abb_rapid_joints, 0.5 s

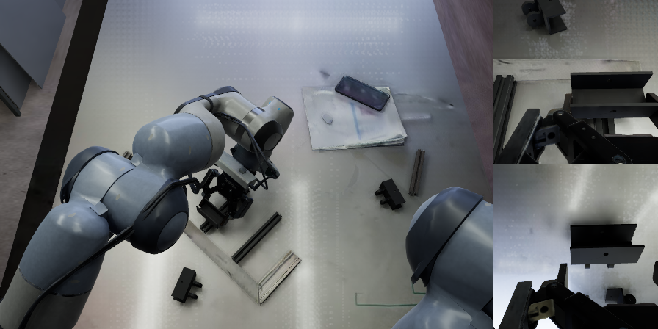R joints -6 9 -36 -150 84 146 -137, 359 -549 54, 51 17 -85, -32 95 0, 87. L joints -30 52 -4 -78 8 81 3, 434 40 36, -59 49 -65, 63 77 0, 77. Camera -59 -81 1105, 52 3 -85, 6 -100 0
T_ROB_R: MoveAbsJ [-6.3,8.8,-36.1,-150.3,83.5,146.4,-136.9], vmax, fine, tool0;
T_ROB_R: g_MoveTo 87.5;
T_ROB_L: MoveAbsJ [-30.3,52.5,-3.7,-77.9,7.5,81.3,3.4], vmax, fine, tool0;
T_ROB_L: g_MoveTo 76.7;

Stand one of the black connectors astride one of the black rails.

T_ROB_R: MoveAbsJ [-6.3,8.9,-36.1,-150.3,83.5,146.4,-136.9], vmax, fine, tool0;
T_ROB_R: g_MoveTo 88.0;
T_ROB_L: MoveAbsJ [-30.4,52.4,-3.5,-78.3,7.8,81.7,3.4], vmax, fine, tool0;
T_ROB_L: g_MoveTo 41.6;
